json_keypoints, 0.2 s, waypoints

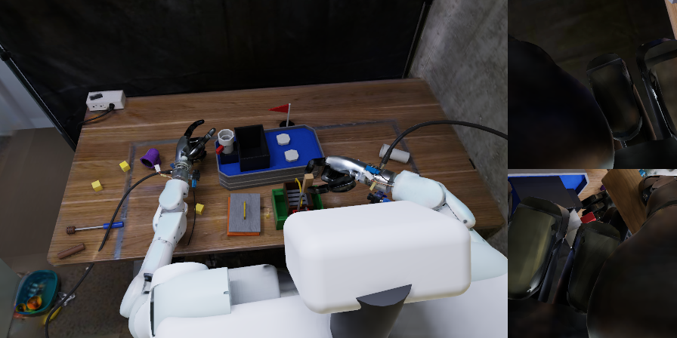R 342 -59 264, -7 91 -40, -100 -5 5, 15, tips 38 -145 240, 38 -168 240, 32 -137 143, 51 -142 133, 63 -144 118. L 666 194 159, 46 -86 21, 82 32 -48, 94, tips -54 115 236, -58 225 234, -17 148 143, 1 155 132, 19 160 122. Camera -149 142 1039, 58 -7 -81, -12 -99 0
{"right": {"points": [349.5, -169.1, 312.1, 358.9, -58.5, 263.3, 324.1, -60.2, 265.1], "thumb": [37.9, -144.8, 240.0], "index": [38.4, -168.4, 240.3], "middle": [31.6, -137.2, 143.4], "ring": [50.8, -141.5, 132.6], "little": [62.5, -143.7, 118.3]}, "left": {"points": [611.6, 298.0, 133.9, 713.2, 212.4, 131.9, 619.8, 176.1, 186.2], "thumb": [-53.7, 114.9, 235.5], "index": [-58.1, 225.4, 233.6], "middle": [-17.1, 148.3, 143.2], "ring": [0.9, 155.3, 131.8], "little": [18.8, 160.2, 121.8]}}

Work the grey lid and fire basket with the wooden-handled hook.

{"right": {"points": [348.1, -170.3, 329.0, 351.4, -60.1, 280.6, 331.4, -61.0, 281.4], "thumb": [38.0, -144.7, 240.0]}}
